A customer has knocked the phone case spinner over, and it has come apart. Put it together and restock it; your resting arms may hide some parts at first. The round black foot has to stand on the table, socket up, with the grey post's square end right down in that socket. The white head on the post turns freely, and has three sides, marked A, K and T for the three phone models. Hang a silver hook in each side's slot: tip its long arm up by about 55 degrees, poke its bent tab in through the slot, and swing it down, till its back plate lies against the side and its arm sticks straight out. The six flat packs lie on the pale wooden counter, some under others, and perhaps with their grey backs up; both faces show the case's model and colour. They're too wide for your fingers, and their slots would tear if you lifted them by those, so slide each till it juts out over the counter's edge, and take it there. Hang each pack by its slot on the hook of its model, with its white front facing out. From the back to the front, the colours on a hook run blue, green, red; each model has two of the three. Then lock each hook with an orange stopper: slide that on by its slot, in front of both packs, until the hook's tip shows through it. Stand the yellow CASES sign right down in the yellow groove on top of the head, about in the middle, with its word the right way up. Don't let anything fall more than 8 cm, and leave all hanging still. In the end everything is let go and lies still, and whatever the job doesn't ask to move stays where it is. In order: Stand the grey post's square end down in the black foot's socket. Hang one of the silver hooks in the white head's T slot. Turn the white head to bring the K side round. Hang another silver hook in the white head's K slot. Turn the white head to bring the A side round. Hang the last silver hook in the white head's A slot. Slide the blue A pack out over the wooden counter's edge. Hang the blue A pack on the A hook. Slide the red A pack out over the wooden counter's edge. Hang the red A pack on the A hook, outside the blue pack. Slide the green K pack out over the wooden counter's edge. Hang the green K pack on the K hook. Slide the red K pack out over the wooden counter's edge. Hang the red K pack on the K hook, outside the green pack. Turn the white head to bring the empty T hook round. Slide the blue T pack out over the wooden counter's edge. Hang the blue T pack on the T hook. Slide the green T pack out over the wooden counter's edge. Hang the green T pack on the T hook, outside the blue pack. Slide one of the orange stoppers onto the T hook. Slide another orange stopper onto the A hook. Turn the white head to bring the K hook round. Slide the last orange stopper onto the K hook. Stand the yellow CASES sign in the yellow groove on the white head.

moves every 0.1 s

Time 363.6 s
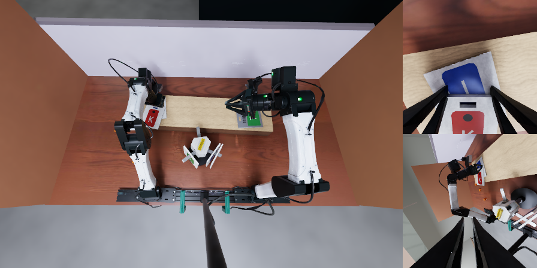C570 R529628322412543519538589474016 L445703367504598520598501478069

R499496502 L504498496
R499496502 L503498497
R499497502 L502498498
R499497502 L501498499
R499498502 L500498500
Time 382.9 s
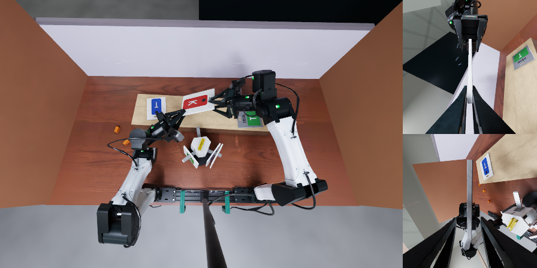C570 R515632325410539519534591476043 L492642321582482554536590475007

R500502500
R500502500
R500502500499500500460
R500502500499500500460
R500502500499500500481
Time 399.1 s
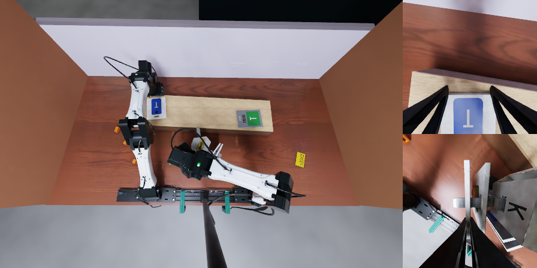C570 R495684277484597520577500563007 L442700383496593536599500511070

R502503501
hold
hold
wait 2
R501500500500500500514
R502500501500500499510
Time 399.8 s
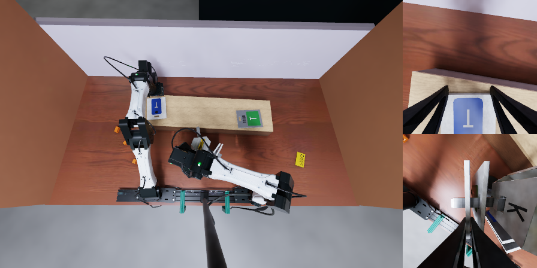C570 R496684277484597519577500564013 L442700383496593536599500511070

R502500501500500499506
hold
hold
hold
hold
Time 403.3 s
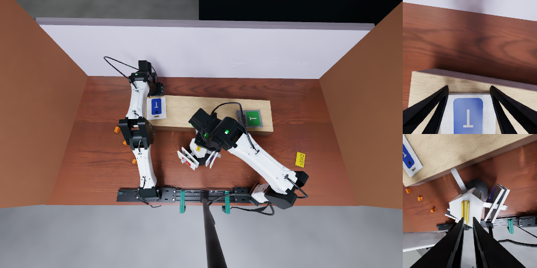C570 R509663296479596517592525469016 L442700383496593536599500511070

R494501503
R494501503
R494501503
R494501503
R494501503
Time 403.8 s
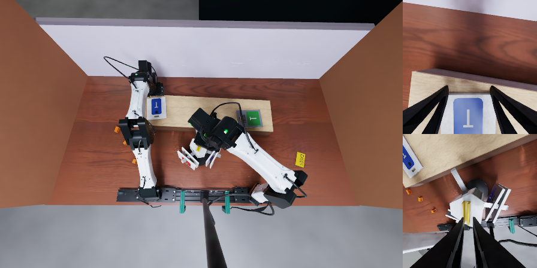C570 R509663296480597516591525468016 L442700383496593536599500511070

R496500502
R497499501
R498498500
R498499500
R498499500
R498499500
R498499500
R498499500
R498499500
R498499501
R498499501
hold
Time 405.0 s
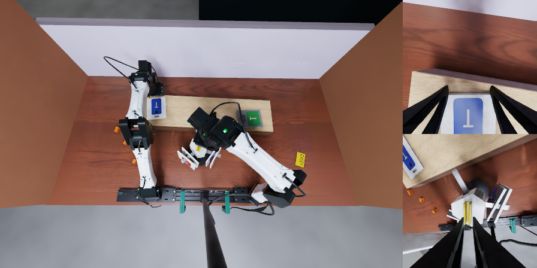C570 R508663296479596517591525467016 L442700383496593536599500511070

hold
hold
R499500500500500500520
R500500500500500500520
R500500500500500500509
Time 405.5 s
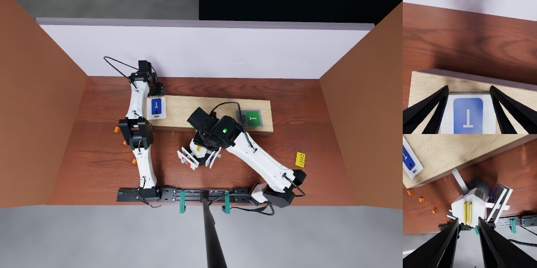C570 R508663296479596517591525467035 L442700383496593536599500511070

hold
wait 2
R497509498499499499500
R494516495498499497500
R496517495497499496500
R498523492495500494500
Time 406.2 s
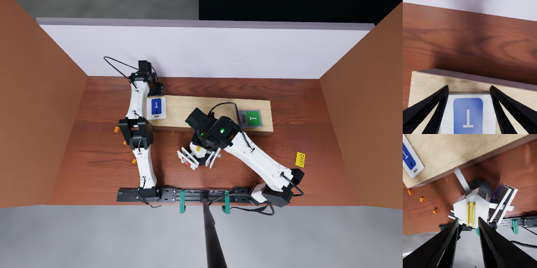C570 R506665297479596516591525467035 L442700383496593536599500511070

R499524493495500494500
R500521493496500495500
R500520493496500495500
R501518492497500495500
R501518493497500495500
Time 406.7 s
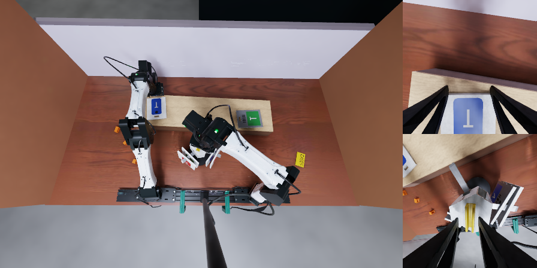C570 R505669296482597514591522465035 L442700383496593536599500511070

R502515494497500496500
R503512495498500496500
R505506497499500497500
R506502500499501498500
R506502500
R505502499
R504502498
R504502498
R504502498
R504502498
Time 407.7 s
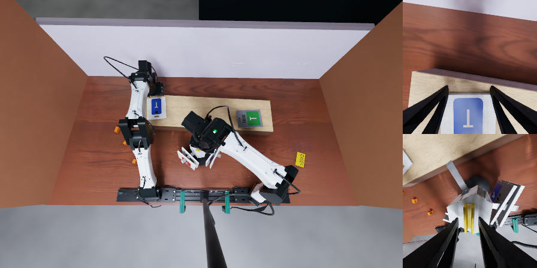C570 R505670295483598513591520465035 L442700383496593536599500511070

R503502499
R503502499
R502502499
R502502499
R502502499
R502502499
R502502499
R502502499
R502502499
R502502500
R502502500
R502501500
R502501500
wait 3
R501501500500500499485
R501500500500500499485
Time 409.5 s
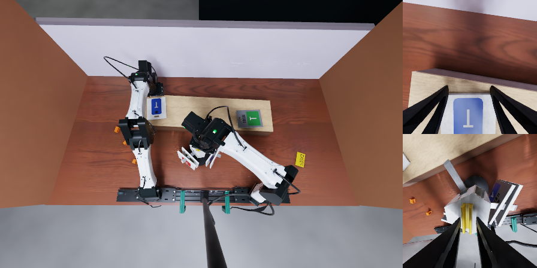C570 R506670295484598512592519465024 L442700383496593536599500511070

R500500501500500500492
hold
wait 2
R500500501502492499500
R500500502503485498500
R500500502506471496500
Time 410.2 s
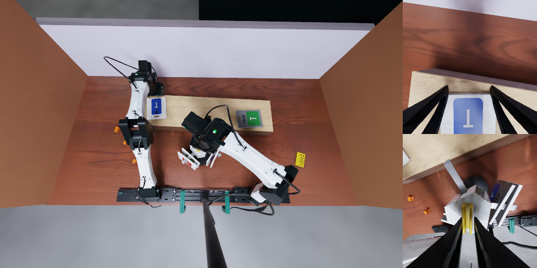C570 R506670295484598512594519472020 L442700383496593536599500511070

R500500503508460494500
R500500503509450493500
R500500503510444492500
R500500504511440492500
R500500504512438491500
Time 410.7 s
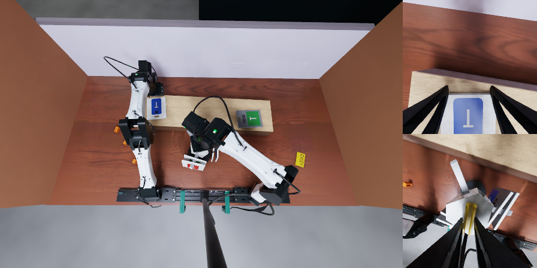C570 R506670295484598512594511532020 L442700383496593536599500511070

R500500504512437491500
R500500504512437491500
R499500504512437491500
R499500504512437491500
R499500504511437491500
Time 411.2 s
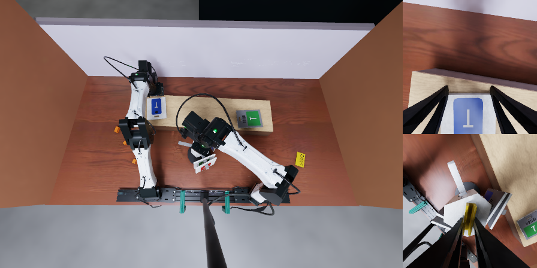C570 R507671295485598512547496588020 L442700383496593536599500511070

R499500504511437491500
R498500504511437492500
R497499504511436492500
R497500503511436492500
R496499503511436492500
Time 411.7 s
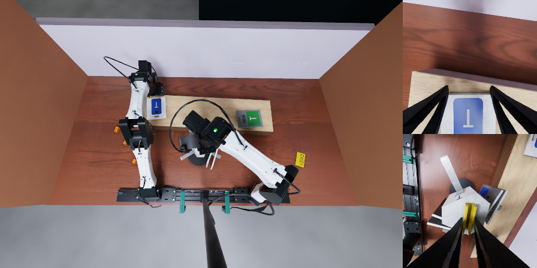C570 R508671297486598512473484595020 L442700383496593536599500511070

R496500503510440493500
R496500504509443493500
R496500504508451494500
R495499504507457495500
R495499504506466497500
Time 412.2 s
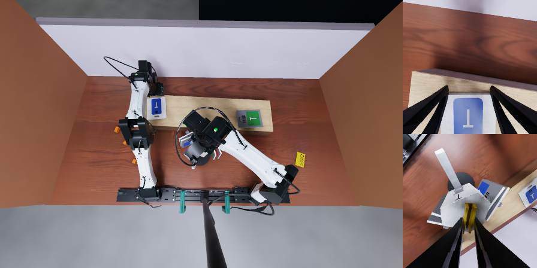C570 R508671297486598513422481560020 L442700383496593536599500511070

R495499504504473498500
R496499504502486500500
R495499504500497501500
R495495504500505503500
R495491505500509505500
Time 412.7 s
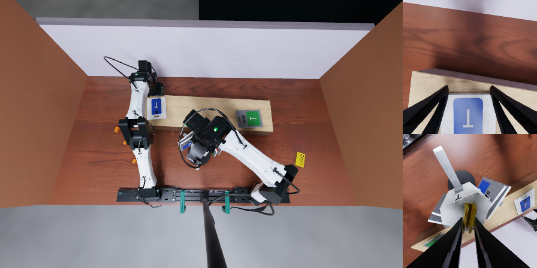C570 R508671298486598513415482549020 L442700383496593536599500511070

R495481505502508507500
R495472504504505509500
R495468503505503509500
R497467502505502509500
R497472501504501508500
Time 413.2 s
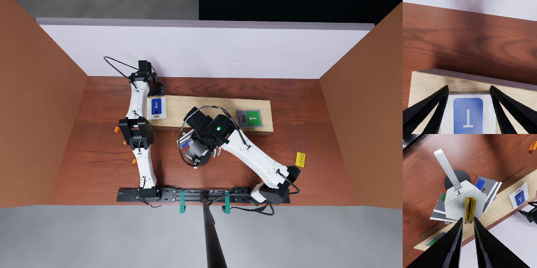C570 R507665299482597516418476553020 L442700383496593536599500511070

R498478500504501507500
R498483500503501506500
R498485500502501506500
R498486500502501505500
R498486500502501505500
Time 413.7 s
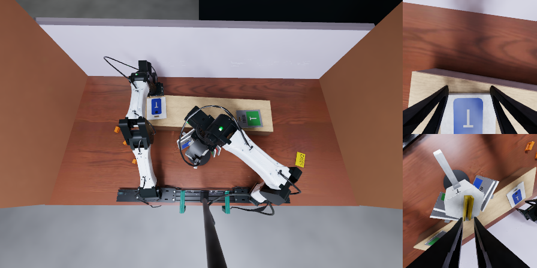C570 R507664299481597517419475553020 L442700383496593536599500511070

R498486500502501505500
R498486500502501505500
R498486499502501505500
R498487499502500505500
R498490499501500504500
R498493500501500503500
R498495500
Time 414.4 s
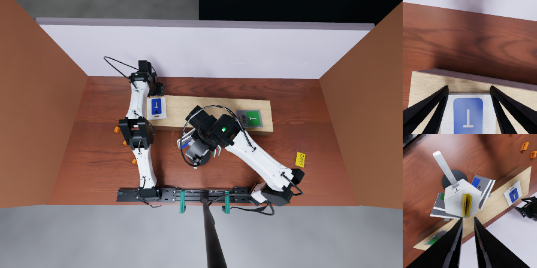C570 R507662299479596519420472553020 L442700383496593536599500511070

R498495500
R498495500
R498495500
R498495500
R498495500
R498495500
R497496499
R497498499
R498499499
R498499499
R498499499
R497499499
R497500499
R501500504498504502500 L500502499
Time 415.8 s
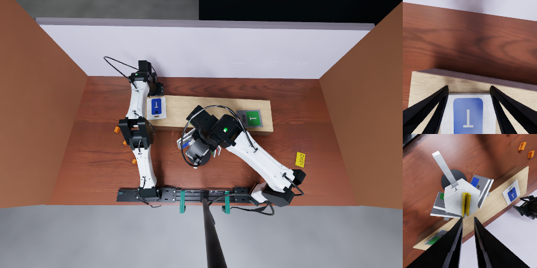C570 R507661299478596520421471554020 L442700383496593536599500511070

R505500509497509502500 L500505498
R510501517496516503500 L499508496499499500500
R512503520495521504500 L499510494497499500500
R512509523494524504500 L499508494
R509512525494525504500 L499508495498499500500
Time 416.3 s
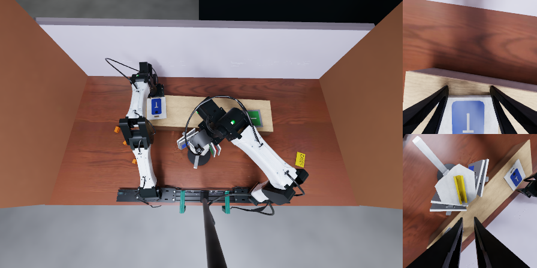C570 R513660307478595523438468571020 L442703383496594534599500511070

R507517527493525503500 L499510493497499500500
R507522529492525503500 L499508493
R507524531492526503500 L499510492497500500500
R508523530492526503500 L500510491
R510524528492526503500 L501512488496501500500
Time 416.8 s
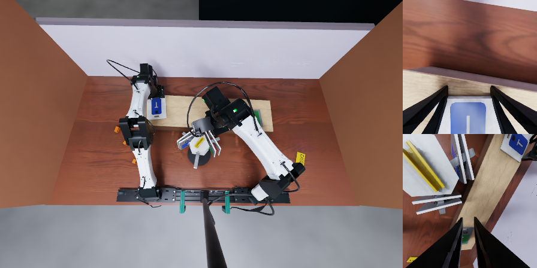C570 R519664319481595525467470590020 L442705382496594534599500512070

R510523529492526504500 L502514485495502500500
R512523529493526504500 L504514480493504500500
R512524529493526504500 L505514475491506500500
R513524529493526504500 L507514472490507500500
R515524528493526504500 L508513472490508499500
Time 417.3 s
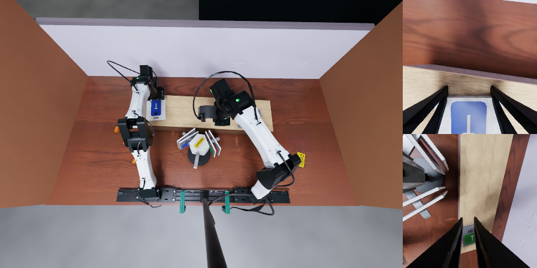C570 R526670330485595526502474597020 L442705379497594533600501508070

R516524528494526504500 L509513470489509499500
R517524527494526505500 L510512469489510499500
R518525527494526505500 L510512469489510499500
R520526526493526505500 L510511469489511500500
R520526525493526505500 L509510470490510500500
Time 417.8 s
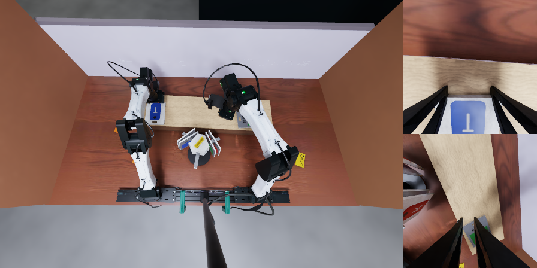C570 R536676341489596527536479591020 L443705372499596527600501501070

R521526525494526505500 L508509471491510500500
R521526525495527505500 L507507472492509500500
R523526524495527505500 L506506474494509500500
R524527523495527505500 L506504477494508500500
R526527522495526505500 L505503481495507500500
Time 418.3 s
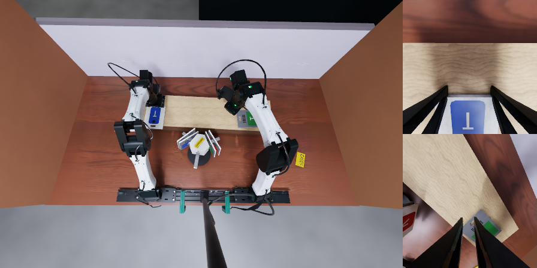C570 R547682350492596527567485573020 L444705367501597523600501494070

R527528521495526505500 L505502485496505500500
R528528520495526505500 L505501485496504500500
R528529519495526505500 L504501487496504500500
R528529518495526505500 L504501487497504500500
R529529517496526505500 L504501489497504500500
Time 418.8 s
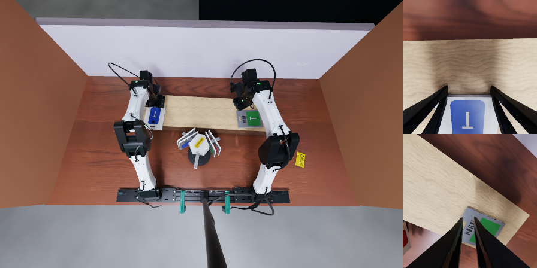C570 R560689357496596527589491546020 L444705366501598522600501492070

R529528516496525505500 L504501489497503500500
R520524511496519504500 L504501490497503500500
R516523509496516504500 L504501490497503500500
R514522508497514503500 L504501490497503500500
R514521508497513503500 L504501490497503500500
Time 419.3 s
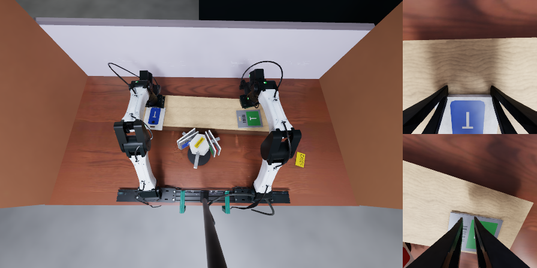C570 R569694361498596527597496523020 L444705365501598522600501492070

R513521507497512503500 L504501490497503500500
R508520505497508502500 L504501492498503500500
R505519505497506502500 L503501494
R505518503496505502500 L503501496
R506520504496506502500 L503501497
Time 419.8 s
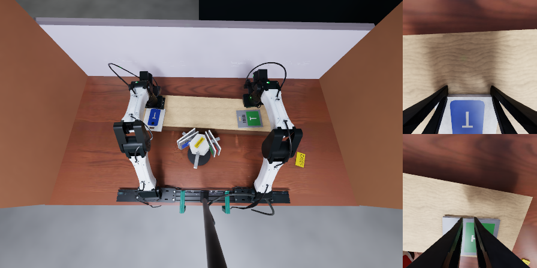C570 R573695362499596527599498512020 L445705364501598520599501490070

R507519504497506501500 L503501498
R506519504497506501500 L503501498
R506518503497505501500 L503500498
R504518502496503501500 L503501498
R502518502496502501500 L503500498
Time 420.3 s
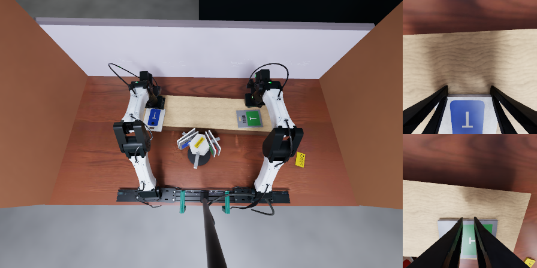C570 R576697363499596526600499505020 L445705364501598520599501490070

R500517502497501500500 L503501498
R499515501497500500500 L503501498
R499515501497500500500 L503501498
R499515501497500500500 L503501498
R499515501497500500500 L503501498
R499515501497500500500 L502501498
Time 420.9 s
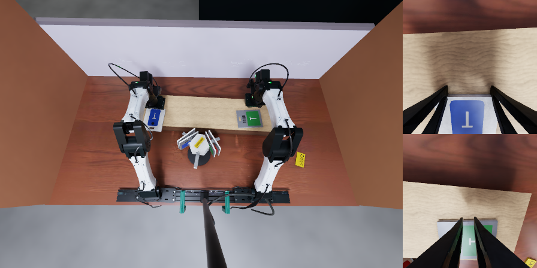C570 R576697363499596526600500504020 L445705363501598520599501490070

R499515501497499500500 L502501499
R499513500
R499509500
R499505500
R499505500
R499505500
R499505499
R499505500
R499505499
R499505499
R499505499
R499505499
R499505499
R499505499
R499505499
R499505499
R499505499
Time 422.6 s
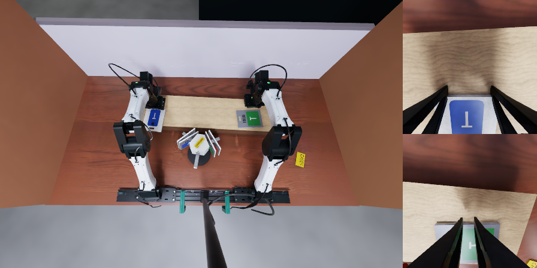C570 R576700363499597525600500504020 L445705363501598520599501489070

R499505499
R499504499
R499502499
R499502499
R499502499
R499502499 L501493503503500500474
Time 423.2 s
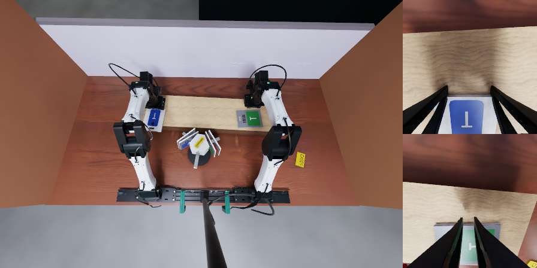C570 R576700364499597525600500504020 L445705363501598520599501489063

R499502499 L500486507506500500474
R499502499 L498475510510499500487
R499502499 L495464515514498500500
R499502499 L495456514518494500500
R499502499 L496452511519490499500
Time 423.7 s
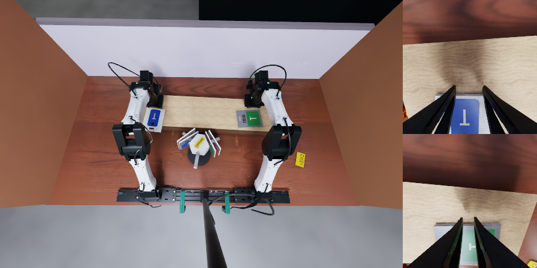C570 R576700364499597525600500504020 L447700365501596528599502489044

R499502499 L497457502518484497500
R499502499 L497464497517479496500
L496471491515475495500
L495473489515473494500
L493474487515472493500
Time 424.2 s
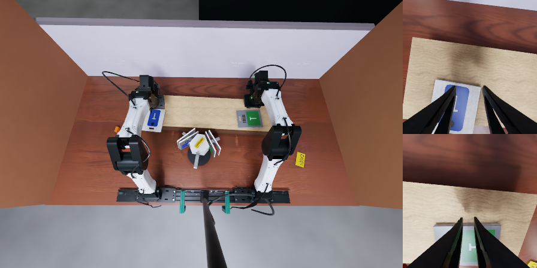C570 R576700363499597524600500505020 L450693360499590544599496509044

L492474487516471492500
L492476486516471491500
L492478485516472490500
L491480484516472489500
L490481483517473489500
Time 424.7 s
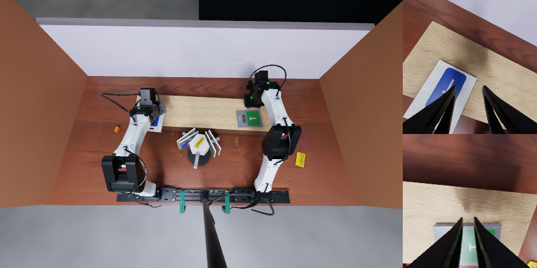C570 R576700363499597524600500505020 L451689352495582558592481535044

L490482482517473488500
L490484482517474487500
L490486482517474486500
L490488481516475485500
L489489480516476485500
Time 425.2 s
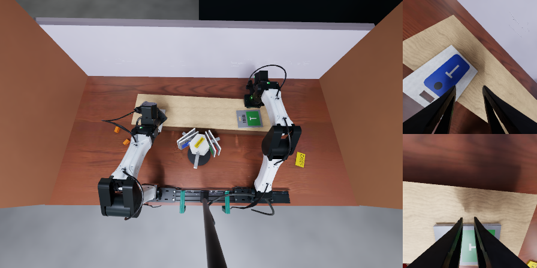C570 R576700363499597524600500505020 L451689342491572569575459552044

L489489481517476484500
L489491481517477483500
L489493480517477483500
L488495480517478482500
L488496480517478482500
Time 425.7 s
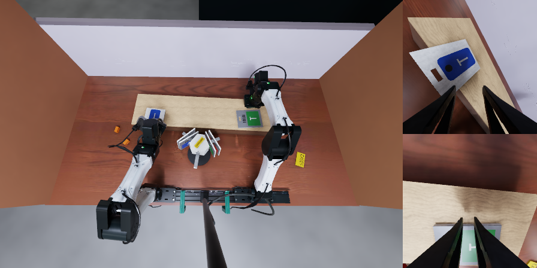C570 R576701363499597524600500505020 L451691331488560579552436557044

L487498480517479481500
L488500481517479481500
L491508481516480480500
L493516481515480480500
L495524482513481481500
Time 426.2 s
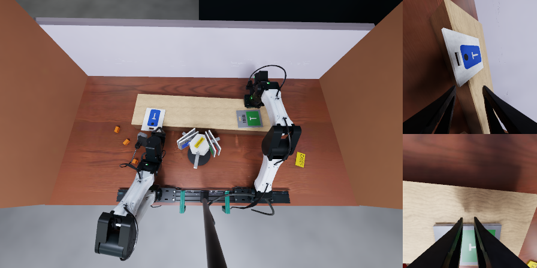C570 R576701363499597524600500505020 L451698322486548587525417550044

L495528483512481482500
L493518489508484487500
L488513497505486491500
L487501507507488493500
L488499513505491495500
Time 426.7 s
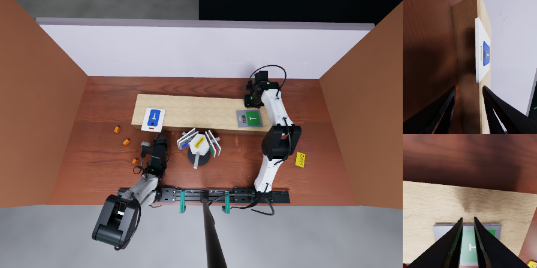C570 R576701363499597524600500505020 L452706319483543589508411545044

L487498516503492497500
L488492520503494498500
L489485525505495498500
L491477531508496498500
L492477531508497498500
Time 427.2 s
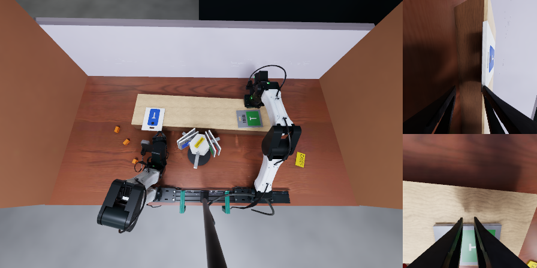C570 R576701363499597524600500505020 L450709323480545587505412547044

L493480525507497499500
L493480523506498500500
L493480523506498500500
L493481522506497500500
L493484517506497500500
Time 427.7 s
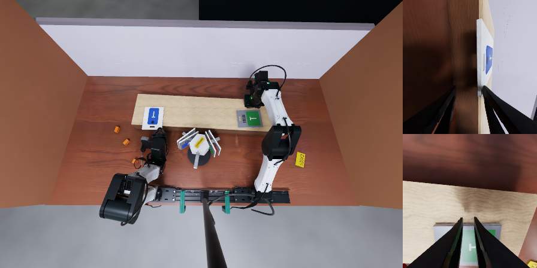C570 R576701363499597524600500505020 L450708326481545587505412546044

L493486513505497500500
L493488510504497500500
L492490508504497500500
L492490507504497500500
L492491507503497500500
L492491507503497500500
L492491507503496500500
L492490507503496500500
L492490507503496500500
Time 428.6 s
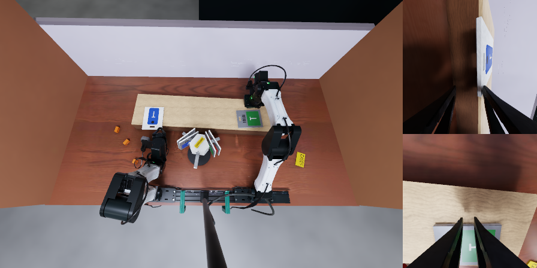C570 R576701363499597524600500505020 L450708327481545587506412546044

L492490507504496500500
L492489508504496500500
L492489508504496500500
L492489508504496500500
L492489508504496500500
L492489508504496500500
L492489508504496500500
L492489508504497500500
L494489508504497500500
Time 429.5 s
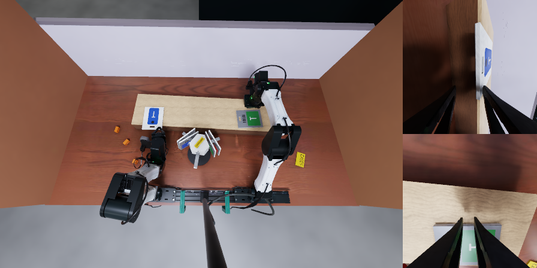C570 R576701363499597524600500505020 L449707327480544588505411546044

L497492506503498500500
L498494505
L498494505
L499495504
L499495504
L499495504
L499495504
L499495504
L499495504
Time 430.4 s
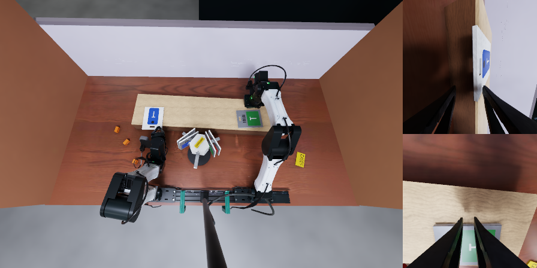C570 R576701363499597524600500505020 L448707328479543588504411545044

L499495504
L499495504
L499496503
L499496503
L499497505501497500500
L498497507500493500500
L497497509501490500500
L497496509501487501500
L496498507501487501500
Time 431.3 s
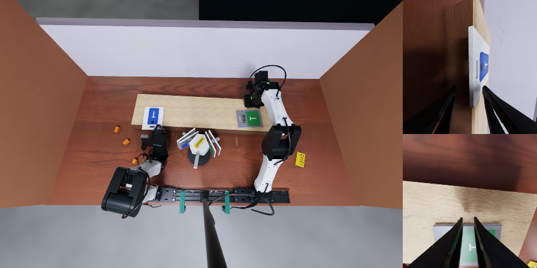C570 R576701363499597524600500505020 L448706331471542586502411545044

L495497506501487501500
L495498503501491500500
L496498501501494500500
L498498500501497500500
L500498500
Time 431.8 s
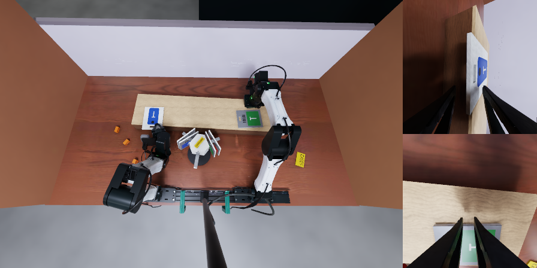C570 R576701363499597524600500505020 L446706331463541583499410544044

L501499500
hold
hold
hold
hold
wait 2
